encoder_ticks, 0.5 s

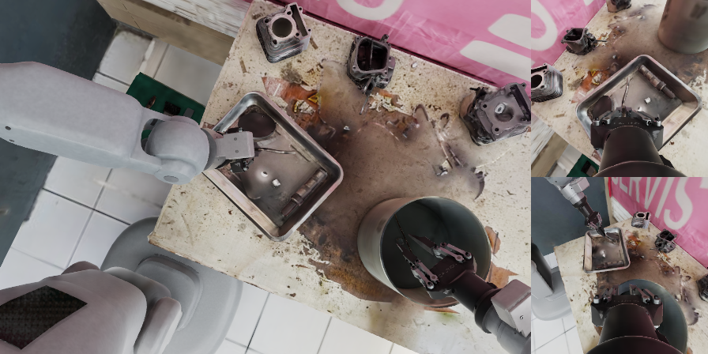R joints -65 -32 2 81 74 9 -67, 398 -495 233, 27 47 -84, 87 -50 0, 28. L joints 131 84 -90 -96 -125 33 -28, 471 -158 96, 31 -31 -90, -86 -50 -12, 9. Camera 351 -227 876, 9 4 -100, 39 -92 0
1308,1686,2073,2970,2891,2156,1281,28,3544,3004,1026,955,620,2422,1730,9

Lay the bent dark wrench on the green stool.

1308,1686,2073,2970,2891,2156,1281,29,3517,2922,1049,885,581,2410,1697,0
